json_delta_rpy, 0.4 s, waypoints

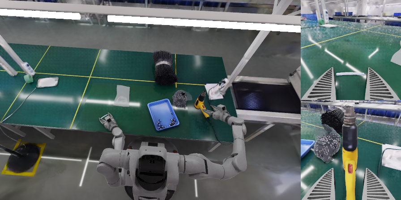R 593 -476 126, 71 41 -58, 50 -87 0, 77. L 484 483 17, 67 62 -41, 68 -73 -1, 83. Camera -175 7 1374, 55 3 -84, 8 -100 1

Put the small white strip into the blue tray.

{"left": {"position": {"x": 1.7, "y": 1.6, "z": -4.3}, "rotation": {"roll": 0.1, "pitch": -0.4, "yaw": 0.0}, "grip": 0.70}}
